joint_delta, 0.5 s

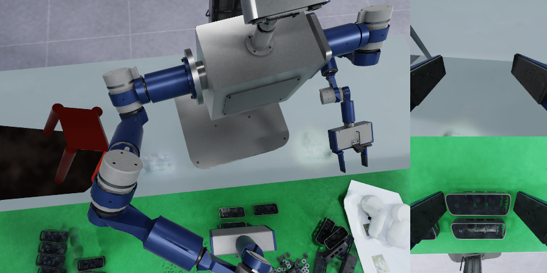R joints -130 -90 143 -68 148 87 59, 504 -170 27, 0 -1 -100, -19 -98 1, 86. L joints -43 -89 108 -143 32 32 -20, 440 391 -172, 92 -1 -40, -2 -100 -2, 86. Torso joints 195. Base. Camera 348 -218 773, -20 5 -98, 27 96 0

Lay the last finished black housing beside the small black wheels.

R509513489504504505476500 B500500500
